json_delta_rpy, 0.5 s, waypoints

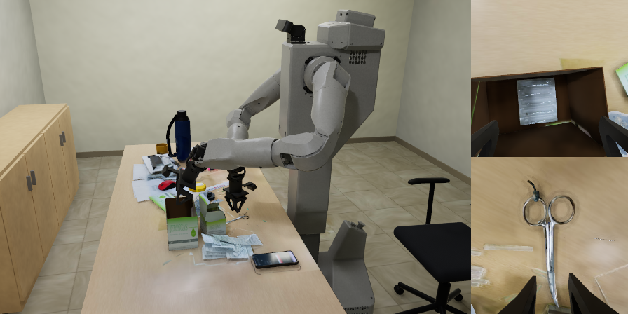R 371 146 56, 0 0 -100, -51 86 0, 28. L 613 264 190, 45 -18 -88, -2 -98 20, 88. Camera 574 1788 904, -12 -93 -34, -99 12 0

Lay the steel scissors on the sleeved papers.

{"right": {"position": {"x": -4.0, "y": -1.9, "z": -43.1}, "rotation": {"roll": 0.2, "pitch": 0.5, "yaw": 0.9}}, "left": {"position": {"x": -1.4, "y": 0.2, "z": -2.1}, "rotation": {"roll": 0.0, "pitch": 0.0, "yaw": -0.1}, "grip": 1.00}}
